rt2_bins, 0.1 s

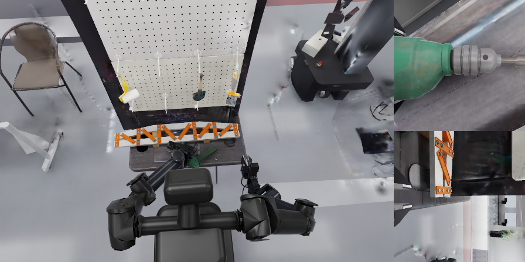R 416 -333 116, 96 2 -26, 2 -100 0, 19. L 458 2 23, 8 -7 -99, 85 -52 10, 71. Camera -129 -26 1452, 49 -2 -87, -5 -100 -1

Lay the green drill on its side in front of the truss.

0 128 128 128 128 128 128 208 128 130 134 129 128 128 183
